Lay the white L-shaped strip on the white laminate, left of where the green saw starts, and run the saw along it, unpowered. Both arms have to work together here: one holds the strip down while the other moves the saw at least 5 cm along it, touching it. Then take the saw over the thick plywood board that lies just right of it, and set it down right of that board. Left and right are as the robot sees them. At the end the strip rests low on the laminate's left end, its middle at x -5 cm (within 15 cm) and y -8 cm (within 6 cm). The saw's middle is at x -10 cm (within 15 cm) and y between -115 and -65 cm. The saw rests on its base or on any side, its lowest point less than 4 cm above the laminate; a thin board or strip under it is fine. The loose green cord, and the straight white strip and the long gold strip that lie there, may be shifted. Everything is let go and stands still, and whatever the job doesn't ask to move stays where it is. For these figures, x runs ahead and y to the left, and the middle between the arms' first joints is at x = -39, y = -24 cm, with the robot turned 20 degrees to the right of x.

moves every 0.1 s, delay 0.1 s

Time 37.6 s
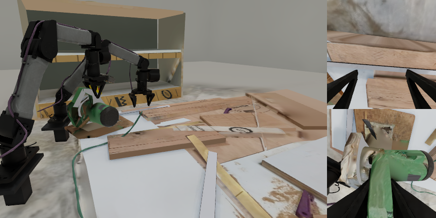C517 R422560487500600499575500434034 L468589555496600497585505552088

R506496500501502498490 L469442522502503497500
R506496500501502498490 L467447520502504498500
R506496500501502498490 L466451518502504499500
R506497500501502498490 L466450518502504498500
R506497500501502498490 L467448519502505498500
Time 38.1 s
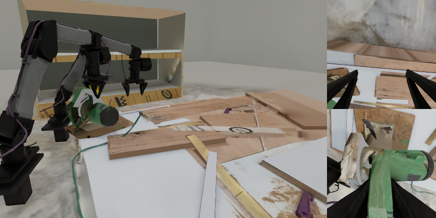C517 R422560487500600499575500434034 L456575565498600497584504554088

R506496500501502498490 L477456512503505498500
R506496500501502498490 L487465505503505497500
R506496500501502498490 L494474498503505498500
R506497500501502498490 L498477496503504498500
R506497500501502498490 L499477497503503497500
